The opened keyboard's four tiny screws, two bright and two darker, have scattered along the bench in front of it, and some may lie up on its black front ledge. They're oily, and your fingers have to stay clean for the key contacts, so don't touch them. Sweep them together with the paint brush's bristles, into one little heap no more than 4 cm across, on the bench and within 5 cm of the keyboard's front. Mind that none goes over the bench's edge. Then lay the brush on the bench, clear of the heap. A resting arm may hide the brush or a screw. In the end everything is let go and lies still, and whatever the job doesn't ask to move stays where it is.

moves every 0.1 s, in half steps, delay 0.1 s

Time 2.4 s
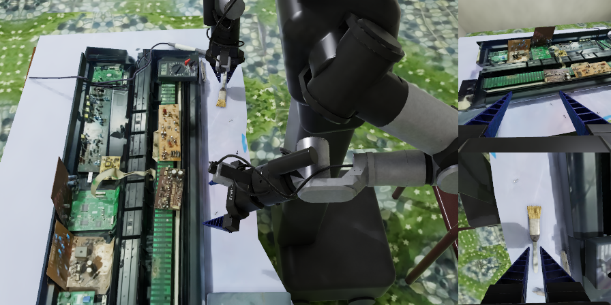C555 R495796522498596474400500508023e537678557 L486750385420560509510498599103e604685376

R498522496
R498512498500500500477e480496501
R498504500500500500477e480490505
R500502506502498500490
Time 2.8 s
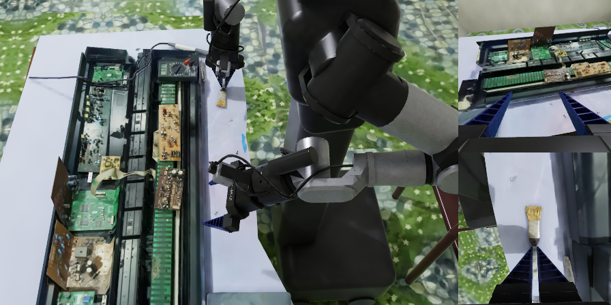C555 R495799521498596474400500508010e535680556 L486750385420560509510498599103e604685376

R500502504500500500492
R500502504500500500492
R500502504500500500492
R500500504
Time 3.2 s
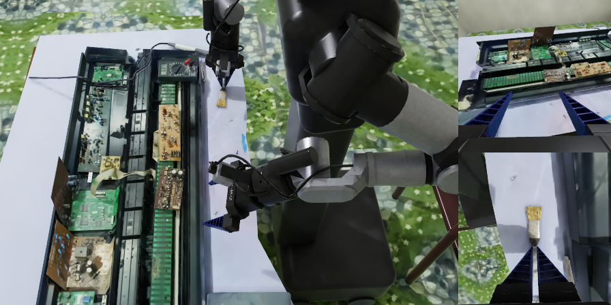C555 R495799521498596473400500507009e534679557 L486750385420560509510498599103e604685376

R500500504
R500502504
R500502504
R500500504
R500500504
R500500504
R500500504
R516468497518508499492
R533436488534514496492
R540430464540516494492
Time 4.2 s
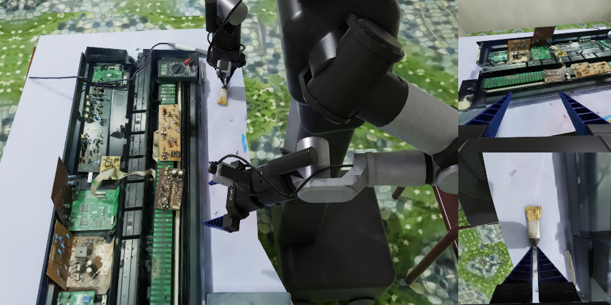C555 R497796523499599483401501512009e535679556 L486750385420560509510498599103e604685376

R537444458540516494492
R539470450541516492492
R539488454541516492492
R522496467520508495492
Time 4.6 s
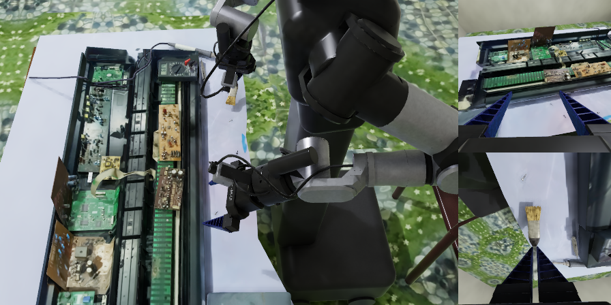C555 R506787516504599516403500526009e535688551 L486750385420560509510498599103e604685376

R505500490
R500500506
hold
hold
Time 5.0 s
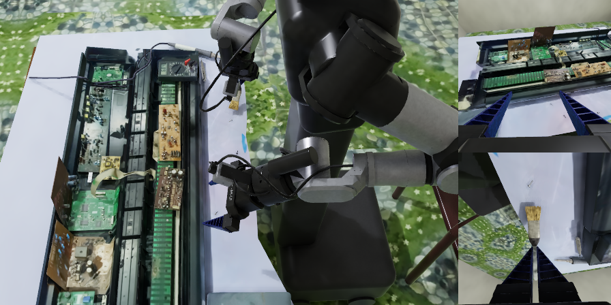C555 R508786513506598521404500528009e533694545 L486750385420560509510498599103e604685376

R502510492
R505520482502502500492
R503520478
R499516486
R495512488
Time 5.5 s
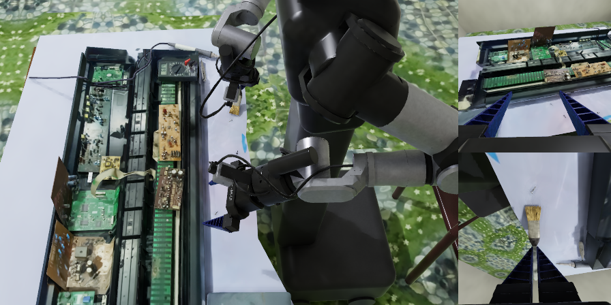C555 R508790510506597522404500528009e533697542 L486750385420560509510498599103e604685376

R495510484
R495506480
R493502478
R490500463e473512476
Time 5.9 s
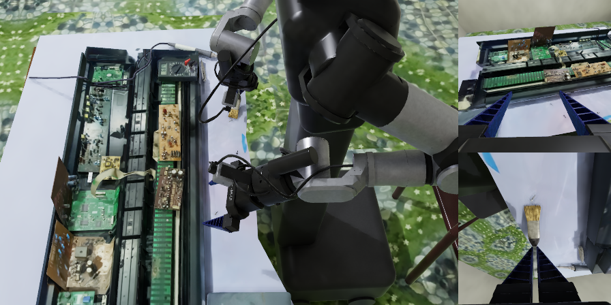C555 R507791507506597522404500528009e531699539 L486750385420560509510498599103e604685376

R487502455e468516470
R485502451
R487500453
R487500451
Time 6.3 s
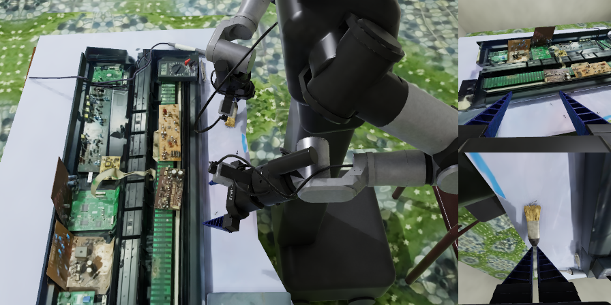C555 R505791498506597522404499528009e527702533 L486750385420560509510498599103e604685376

R487502451
R487502453
R487500453e464506464
R485500453e462504462
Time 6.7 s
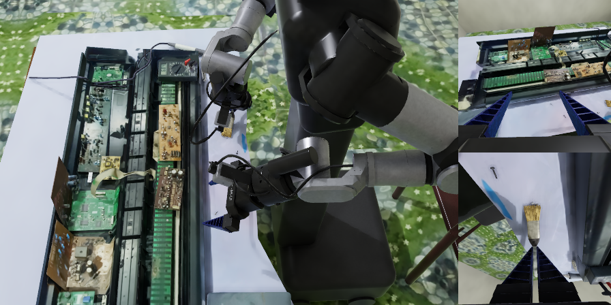C555 R502791488506597522404500529009e523706524 L486750385420560509510498599103e604685376

R483500453
R487502453
R489502453
R489500453
